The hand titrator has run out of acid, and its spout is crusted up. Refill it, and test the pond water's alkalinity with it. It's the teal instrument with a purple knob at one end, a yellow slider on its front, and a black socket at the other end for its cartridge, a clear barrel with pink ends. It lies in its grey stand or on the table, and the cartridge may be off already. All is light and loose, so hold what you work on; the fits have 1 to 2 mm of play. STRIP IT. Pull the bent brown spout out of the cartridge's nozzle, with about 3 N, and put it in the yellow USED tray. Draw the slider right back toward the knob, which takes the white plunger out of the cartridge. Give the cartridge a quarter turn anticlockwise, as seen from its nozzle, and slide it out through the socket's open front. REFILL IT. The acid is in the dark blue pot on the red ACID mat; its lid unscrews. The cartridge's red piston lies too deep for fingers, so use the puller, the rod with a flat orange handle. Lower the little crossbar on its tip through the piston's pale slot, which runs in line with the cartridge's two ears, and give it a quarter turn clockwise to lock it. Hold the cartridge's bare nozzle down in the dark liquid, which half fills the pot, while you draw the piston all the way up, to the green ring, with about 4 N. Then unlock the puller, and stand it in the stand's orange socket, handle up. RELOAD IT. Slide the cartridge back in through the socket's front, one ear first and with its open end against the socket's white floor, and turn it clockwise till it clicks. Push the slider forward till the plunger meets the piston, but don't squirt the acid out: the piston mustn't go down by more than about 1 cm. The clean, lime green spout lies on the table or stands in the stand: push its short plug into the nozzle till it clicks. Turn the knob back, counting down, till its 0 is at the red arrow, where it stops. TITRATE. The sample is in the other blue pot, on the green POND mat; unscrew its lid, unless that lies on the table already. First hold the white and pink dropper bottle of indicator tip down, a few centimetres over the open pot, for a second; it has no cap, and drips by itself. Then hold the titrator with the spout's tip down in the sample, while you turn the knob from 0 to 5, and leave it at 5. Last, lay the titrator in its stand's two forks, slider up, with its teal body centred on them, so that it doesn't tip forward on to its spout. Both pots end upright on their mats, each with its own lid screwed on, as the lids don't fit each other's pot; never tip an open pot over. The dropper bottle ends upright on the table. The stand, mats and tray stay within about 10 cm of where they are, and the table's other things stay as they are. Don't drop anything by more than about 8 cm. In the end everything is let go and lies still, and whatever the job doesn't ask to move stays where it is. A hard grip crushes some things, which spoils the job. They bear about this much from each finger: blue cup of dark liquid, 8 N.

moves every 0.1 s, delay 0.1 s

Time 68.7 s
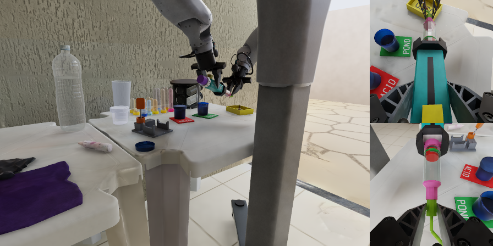C516 R553540506458566438419504559016e616436515 L530529476527590533580498440040e465435403

R499499499
R498499499
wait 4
R499500500499500500531
R499500500499500500531
R501501500500500499524
R503502500500500499506
R502501501
R502501501
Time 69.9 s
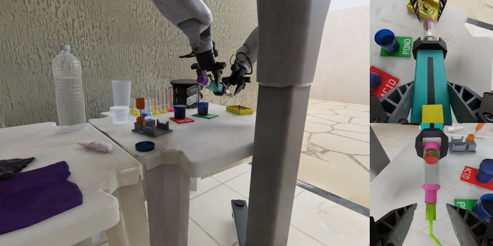C516 R553540506458566438419504559043e615436515 L530529476527590533580498440040e465435403

R502501500
R497498494500500500530
R491495488499500501530
R484491480498500503518
R479489475498501503500
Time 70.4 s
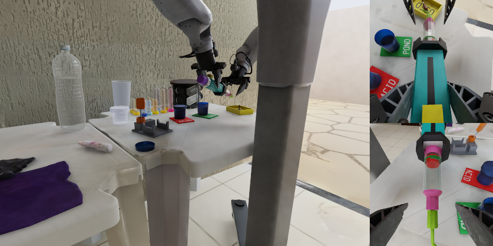C516 R549538500456564437420504560073e615435515 L530529476527590533580498440040e465435403

R478487472497500503500
R478486473497500503500
R480489477498500503500
R482490479498499503500
R485491482498499502500
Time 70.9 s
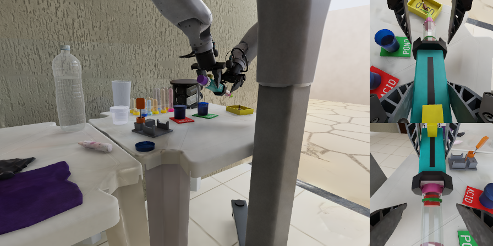C516 R541534489454560435420503560073e615434516 L530529476527590533580498440040e465435403

R485491483498500502500
R490494490
R496497496
R498499501501500500467
R498499501501500500467
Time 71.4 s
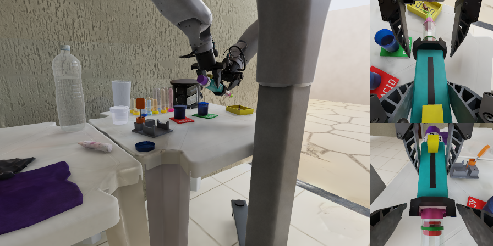C516 R537532485453558434420503560059e614434516 L530529476527590533580498440040e465435403

R499499500500500501479e503503500
R499499500500500501485e503503500
R499499500500500500484
R499499500500500500484
hold
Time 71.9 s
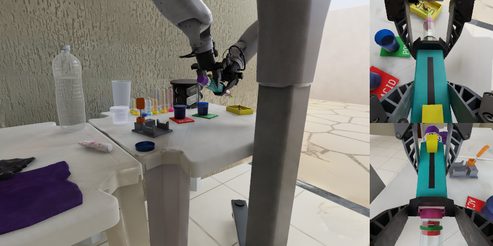C516 R537532485453558434420502560056e614434516 L530529476527590533580498440040e465435403

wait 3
L500500500500500500514
L500500500500500500508
L500500500500500500506
R501501500
R501501500
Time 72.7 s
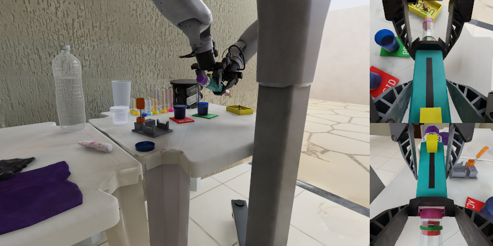C516 R537531485452558434420502560056e614434516 L530529476527590533580498440048e465434402

R501501500
hold
L496489495
L493479491
L490473490
L490473490
L493484494
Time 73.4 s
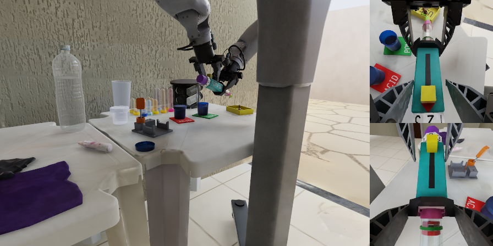C516 R537531485452558434420502560056e614434516 L527520472527590533580498440048e464430398

L497494499
L500499500500500500460e500496502
L500500500500500500460
L500500499500500500475
L500500499499500500493
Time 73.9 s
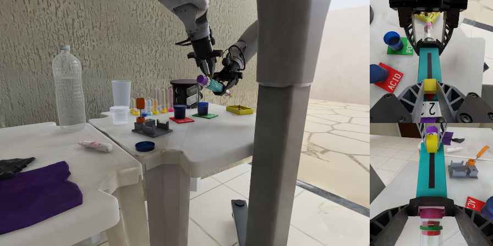C516 R537531485452558434420502560056e614434516 L526518471527590533580498440016e463428396

L500500500499500500493
L500500500500500500493
L502502503
L505503506
L507503508
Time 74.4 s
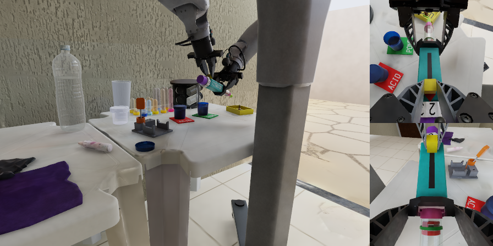C516 R537532485453558434420502560056e614434516 L527519472527590533580498440016e464428397

L507503508
L507503508
L507503508e504496515
L505502506e503495511
L502501503
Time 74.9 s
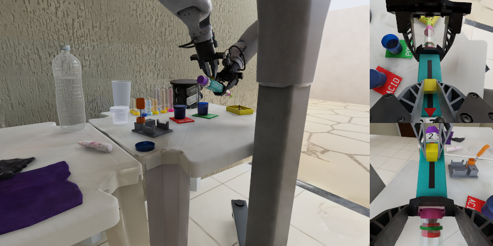C516 R537532485453558434420503560056e614434516 L529520475527591533580498440016e465428402

L501500502
hold
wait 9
L501500501500500500516
L501500501500500500516
R503503502 L501500500500500500511
